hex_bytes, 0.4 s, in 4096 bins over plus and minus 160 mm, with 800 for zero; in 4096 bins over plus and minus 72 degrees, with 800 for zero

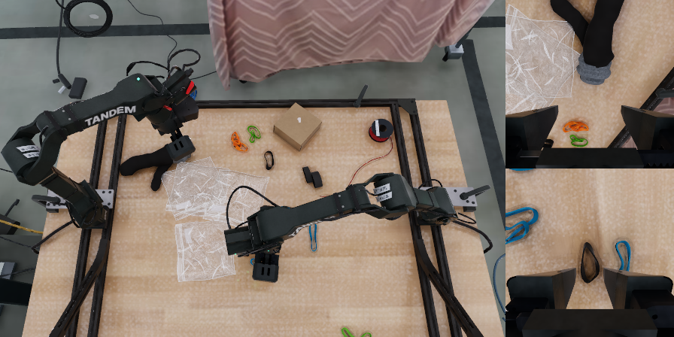R 37 1013 187, -1 100 -1, -12 -1 -99, 32. L -205 900 469, 12 99 11, -46 -4 89, 79. Camera 1043, 0 92 38, 100 0 0

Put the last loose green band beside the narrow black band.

8047FC76180580F80183B800800800800800800002
